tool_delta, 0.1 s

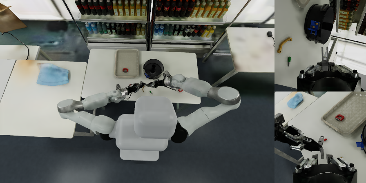R 82 1132 447, -74 66 14, 51 41 76, 24. L 48 1138 455, 82 33 47, 14 -91 40, 17. Camera 1303, -1 95 32, 100 1 0

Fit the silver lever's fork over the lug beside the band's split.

R500501507500500500499 L500500500500500500483
